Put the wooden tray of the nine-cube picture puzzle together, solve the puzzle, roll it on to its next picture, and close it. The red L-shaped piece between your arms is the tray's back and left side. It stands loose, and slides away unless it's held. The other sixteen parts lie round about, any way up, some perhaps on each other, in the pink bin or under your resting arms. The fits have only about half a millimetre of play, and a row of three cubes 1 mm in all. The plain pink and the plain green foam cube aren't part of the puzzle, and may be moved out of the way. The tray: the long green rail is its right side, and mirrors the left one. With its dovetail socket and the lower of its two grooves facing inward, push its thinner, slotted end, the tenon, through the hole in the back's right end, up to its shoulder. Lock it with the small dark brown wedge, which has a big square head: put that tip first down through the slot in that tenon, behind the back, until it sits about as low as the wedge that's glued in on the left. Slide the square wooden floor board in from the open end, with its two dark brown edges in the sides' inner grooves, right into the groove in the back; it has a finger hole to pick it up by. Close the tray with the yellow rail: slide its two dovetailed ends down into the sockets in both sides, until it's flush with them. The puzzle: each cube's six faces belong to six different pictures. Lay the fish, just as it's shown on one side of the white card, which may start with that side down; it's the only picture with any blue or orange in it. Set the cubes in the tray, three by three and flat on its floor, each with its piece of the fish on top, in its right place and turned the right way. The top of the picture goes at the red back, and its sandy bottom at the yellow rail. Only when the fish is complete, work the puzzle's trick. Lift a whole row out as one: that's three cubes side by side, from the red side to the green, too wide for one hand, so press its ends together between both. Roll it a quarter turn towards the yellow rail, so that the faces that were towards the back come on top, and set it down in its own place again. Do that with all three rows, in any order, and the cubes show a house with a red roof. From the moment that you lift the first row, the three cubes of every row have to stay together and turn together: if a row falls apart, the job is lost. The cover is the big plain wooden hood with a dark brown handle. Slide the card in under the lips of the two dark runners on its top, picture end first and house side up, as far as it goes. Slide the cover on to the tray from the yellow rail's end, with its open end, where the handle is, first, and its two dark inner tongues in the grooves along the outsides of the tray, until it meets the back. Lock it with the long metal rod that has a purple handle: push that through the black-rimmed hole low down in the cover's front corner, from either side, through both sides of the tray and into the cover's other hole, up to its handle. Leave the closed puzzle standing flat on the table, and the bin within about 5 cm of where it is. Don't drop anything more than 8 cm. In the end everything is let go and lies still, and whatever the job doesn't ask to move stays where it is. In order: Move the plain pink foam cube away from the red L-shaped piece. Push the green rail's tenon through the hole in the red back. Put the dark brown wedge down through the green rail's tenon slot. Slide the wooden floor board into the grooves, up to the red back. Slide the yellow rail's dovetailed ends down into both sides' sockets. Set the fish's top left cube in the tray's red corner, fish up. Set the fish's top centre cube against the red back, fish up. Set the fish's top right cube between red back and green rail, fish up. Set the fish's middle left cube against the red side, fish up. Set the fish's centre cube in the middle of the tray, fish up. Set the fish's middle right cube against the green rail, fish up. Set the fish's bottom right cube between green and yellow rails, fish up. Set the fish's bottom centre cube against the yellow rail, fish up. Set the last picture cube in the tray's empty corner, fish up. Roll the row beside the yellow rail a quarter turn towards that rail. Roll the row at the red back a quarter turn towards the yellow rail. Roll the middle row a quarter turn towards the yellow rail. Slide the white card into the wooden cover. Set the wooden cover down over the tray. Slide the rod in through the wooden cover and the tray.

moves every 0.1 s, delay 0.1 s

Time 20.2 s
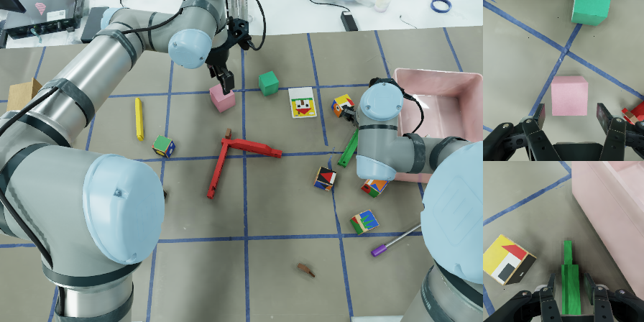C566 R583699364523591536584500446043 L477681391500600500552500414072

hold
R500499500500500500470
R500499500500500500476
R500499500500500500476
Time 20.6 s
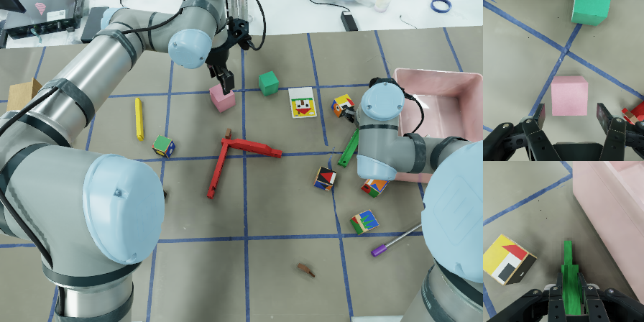C566 R583699364523591536584500446024 L477681391500600500552500414072

R500499500500500500476
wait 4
R500485500
R500472500
R500459500
R500451500
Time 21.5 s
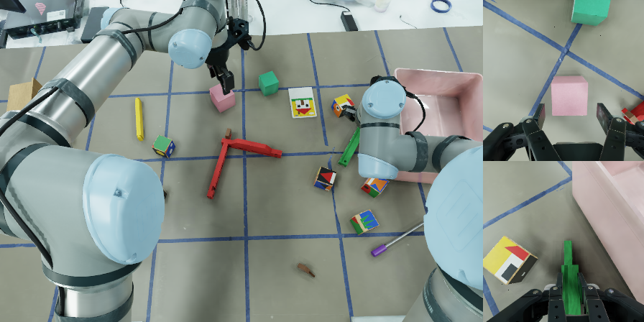C566 R584695364523591536584500446024 L477682391500600500552500414072

R500460500
R500472500
R500484500
R500492500
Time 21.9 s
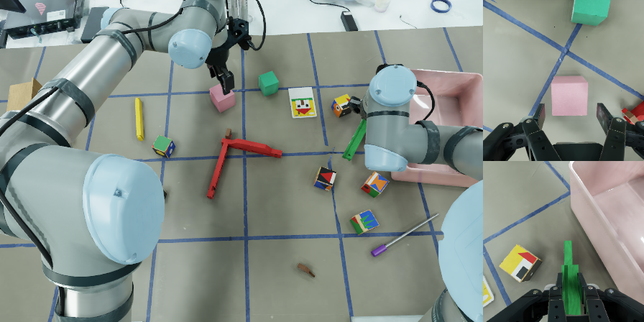C566 R584686364523591536584500446024 L477682391500600500552500414072

R500497500
hold
R500503500
R500503500
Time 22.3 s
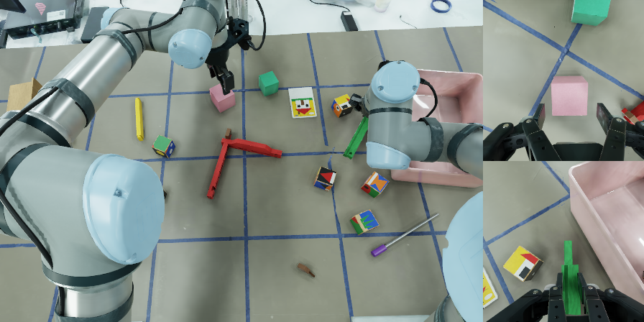C566 R584684364523591536584500446024 L477682391500600500552500414072

R500503500
R500503500
R500504500
R500504500
R500504500
R500504500
R500503500
R500503500
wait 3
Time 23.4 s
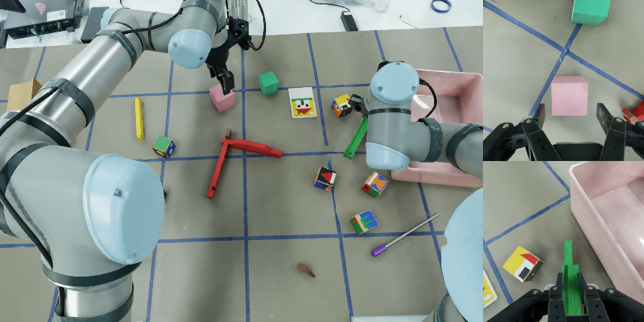C566 R583685365523591536584500446024 L477682391500600500552500414072

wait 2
R491494503500498502490
R467478511501491506490
R432452520502482512490
R393420525503472518490
R405428520502475516490
R382405513503469519490
